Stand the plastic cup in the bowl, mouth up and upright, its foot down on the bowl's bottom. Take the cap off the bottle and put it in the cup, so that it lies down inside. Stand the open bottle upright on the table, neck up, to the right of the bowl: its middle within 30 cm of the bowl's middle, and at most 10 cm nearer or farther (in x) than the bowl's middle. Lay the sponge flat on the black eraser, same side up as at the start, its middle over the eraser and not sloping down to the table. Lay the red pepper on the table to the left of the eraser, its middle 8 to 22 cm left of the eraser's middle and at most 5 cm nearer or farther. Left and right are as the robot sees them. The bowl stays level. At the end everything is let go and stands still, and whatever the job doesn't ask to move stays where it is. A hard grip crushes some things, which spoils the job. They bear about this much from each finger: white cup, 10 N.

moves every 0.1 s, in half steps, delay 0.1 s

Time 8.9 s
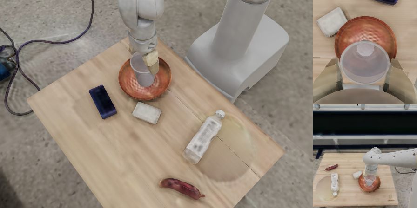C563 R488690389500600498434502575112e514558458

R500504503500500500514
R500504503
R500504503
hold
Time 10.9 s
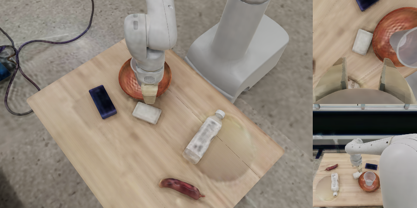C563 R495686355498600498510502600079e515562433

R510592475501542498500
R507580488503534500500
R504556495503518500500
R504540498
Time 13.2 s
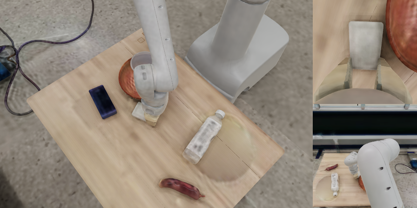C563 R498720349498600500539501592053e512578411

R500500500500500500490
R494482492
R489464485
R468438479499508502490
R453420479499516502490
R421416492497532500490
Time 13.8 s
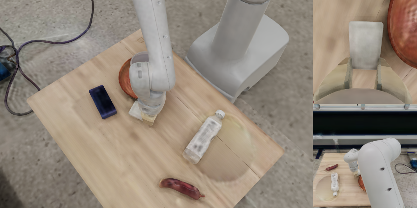C563 R494712347498600501542500591053e512576413

R400422505497544500490
R379442527499548502490
R377460533499548502490
R378492544500548500490
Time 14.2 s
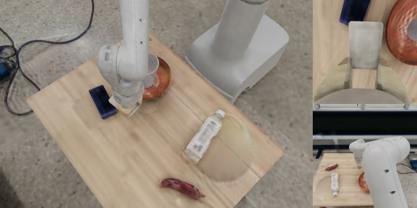C563 R475699349498600500566501575053e510575418

R382514548500546500490
R410538545500538500490
R437552536500532500490
R469548519501518498490
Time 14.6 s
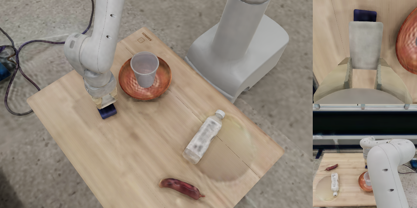C563 R455702357497600500585502552053e504580420

R487538510
R496520502
R497508503
hold
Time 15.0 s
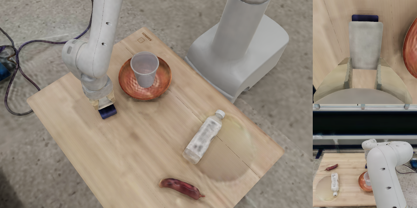C563 R452708358498600501588501548053e502585419

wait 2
R499514502
R499530502
R500530503
R500522503
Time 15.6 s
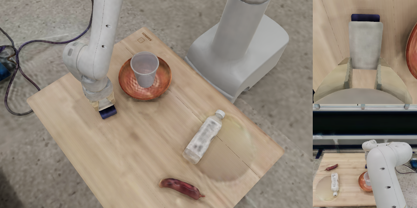C563 R452712358498600501588501548053e502587418

R499510502500500500528
R500504500500500500528
R500500500500500500518
hold
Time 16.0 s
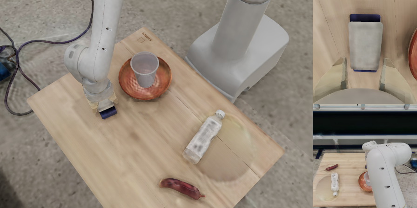C563 R451714359498600501588501548079e501588418

hold
hold
R501482498
R504462495500498500500
R524454471499490502491
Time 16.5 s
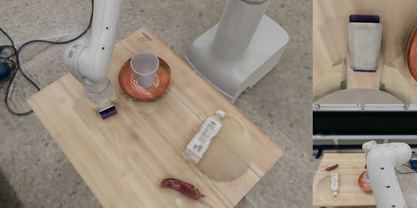C563 R452712359498600502588501548080e502587417

R546460447497484500491
R574468421498476499494
R587470408500474500500
R597474399500472500500
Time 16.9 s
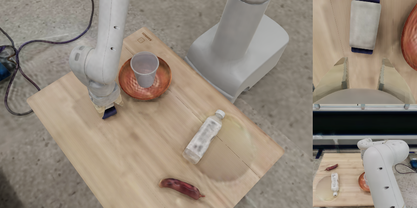C563 R461705349498600501582501558071e506583414

R600476396500470500500
R598478394498470499500
R599480393498470499500
R600486396500470500500
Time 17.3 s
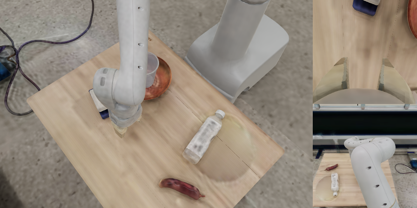C563 R479701329498600501569501573071e513582403

R601492397500470500500
R604496397500470500500
R603496398500472500500
R600500401500472500500
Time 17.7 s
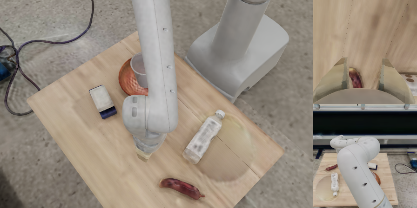C563 R497699309497600500553501585071e522585390

R595504404500472500500
R578510422500478500500
R567516438501482498500
R541518464501488498500
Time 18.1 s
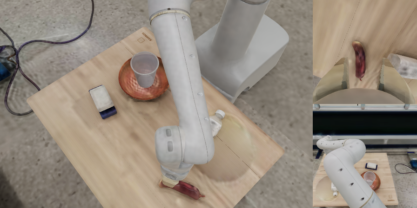C563 R513699292498600499537502593071e531592378

R526518478500494500500
R510510490
R505504494
hold
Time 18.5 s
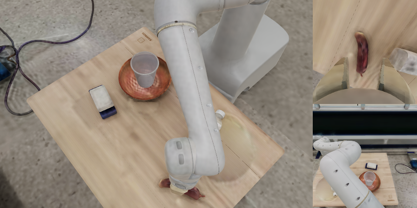C563 R518702288498600499534501594071e533595374

hold
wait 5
R509522492
R518544484
R519564487
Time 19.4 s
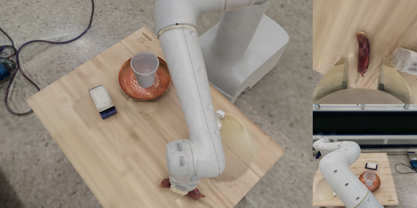C563 R519704287498600499534502594071e534597373

R509572492
R503562500
R500552503
R502532501
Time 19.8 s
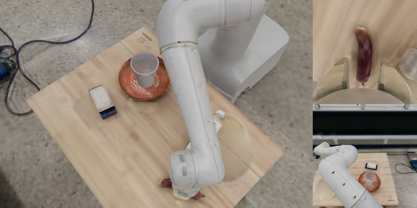C563 R520716285498600499534502594071e535604369

R502520501
R501508498498498499460
R501504498498498499460
R502502501500500500466
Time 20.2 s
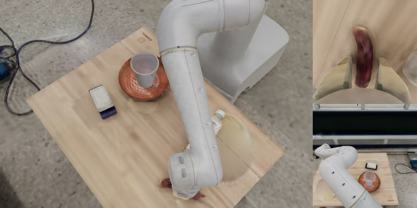C563 R520720285498600499533502594047e535606369

R499500502500500500485
R500500503500500500486
R502500501500500500487
R500500500500500500487
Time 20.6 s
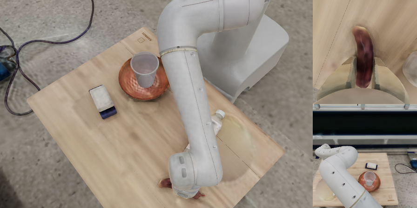C563 R520720285498600499533502594036e535606369

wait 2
R499478502
R499458502
R479452519
R461460541
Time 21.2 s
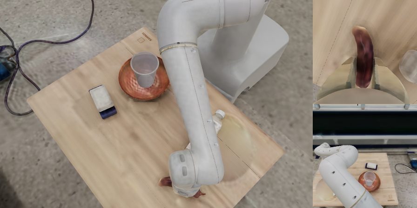C563 R520716286498600499532501595036e534603371

R430470569
R414472585
R404480597
R401482600
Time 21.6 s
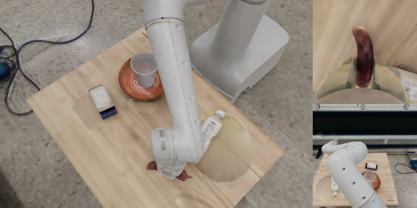C563 R507711301498600499532501595036e526594381

R402490603
R400492602
R403500601
R404504600
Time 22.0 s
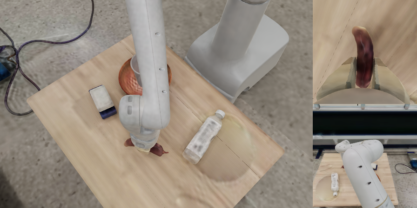C563 R489710321498600499532502595036e515588396

R420510587
R433514572
R459516544
R474520528
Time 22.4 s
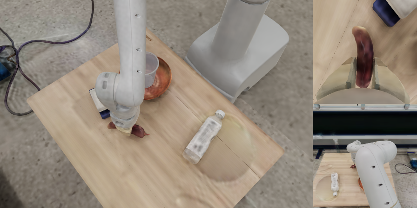C563 R474712336498600499532502595036e508587406

R491516511
R498508506
hold
hold
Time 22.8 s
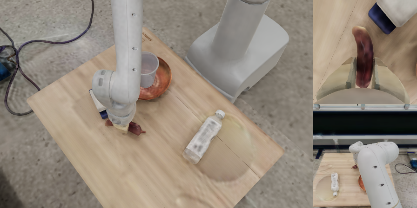C563 R472714338498600499533502594036e506588408

hold
R500518500
R499532502
R500532503
R499524502
R498512499500500500527
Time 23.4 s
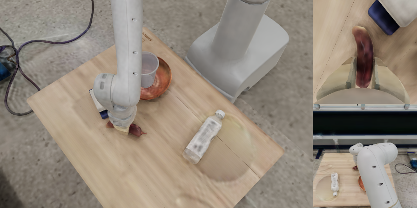C563 R472719338498600499533502595036e506590407

R498506499500500500527
R498502499500500500519
hold
hold
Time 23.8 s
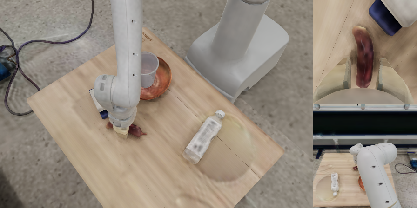C563 R472720338498600499533502595061e506591406

hold
R499478502
R499456502
R521442497501488508540
R541444495504476517540
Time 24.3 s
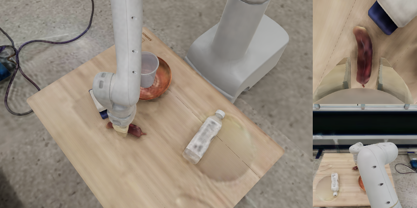C563 R472715339497600500531501595068e507588407

R581448487504460524530
R605454483503450528510
R623456483500444531500
R629458479498442534500
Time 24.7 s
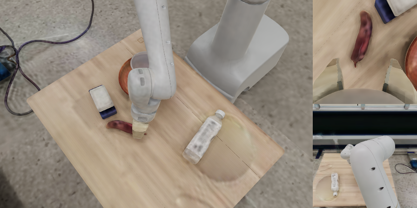C563 R486707339479598499503501600104e518574406

R635462482494442532500
R636468480492442532500
R633472483489440532500
R638476484486440530500
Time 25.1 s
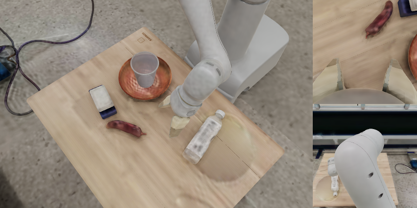C563 R510701336458589482464502593104e532563404

R632480488483442527500
R630484488481444526500
R610494493483452520500
R594504493484460516500
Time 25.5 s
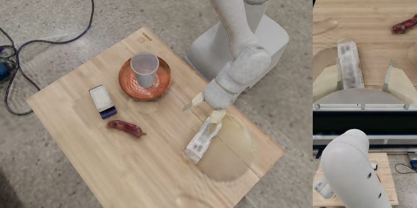C563 R534698333454576454431502572104e541560400

R558512499490474510500
R537520502496482505500
R512512502497492503500
R506506502
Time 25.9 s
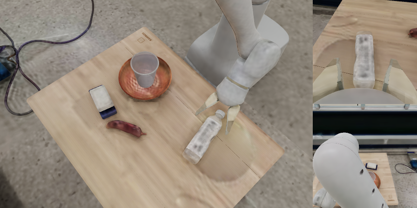C563 R545699332458569441420502560104e544562394

R504502501
hold
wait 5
R500520500
R500540500
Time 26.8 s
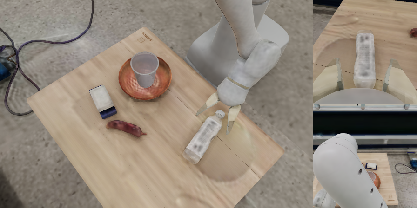C563 R546700332458569441419502559104e545564393

R499556502
R499558502
R496552502
R495544503
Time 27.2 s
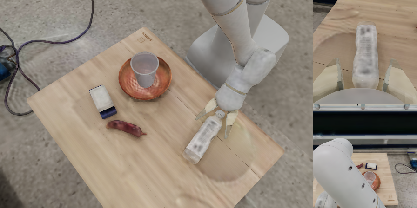C563 R546710331459569440419502559104e545571385

R496528502
R496518502
R496506499500502500460
R494502501500502500460
